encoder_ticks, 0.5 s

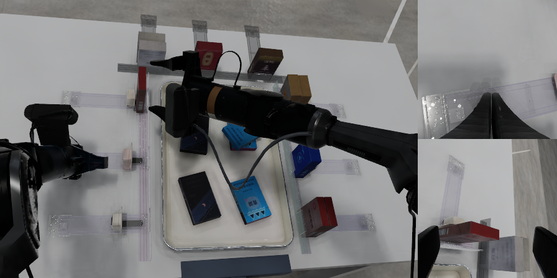R joints 47 120 -82 -59 -6 -7, 395 133 139, 53 69 -50, 65 5 76, 78. L joints 9 100 -30 -94 24 104, 309 266 17, 45 -31 -84, -16 -95 27, 0. Camera -8 199 719, 45 -23 -87, -9 -97 21
2586,3419,1110,1376,1978,1974,78,2150,3188,1708,975,2317,3233,0

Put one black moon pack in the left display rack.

2651,3430,1049,1505,2225,1661,77,2147,3193,1717,984,2305,3230,0
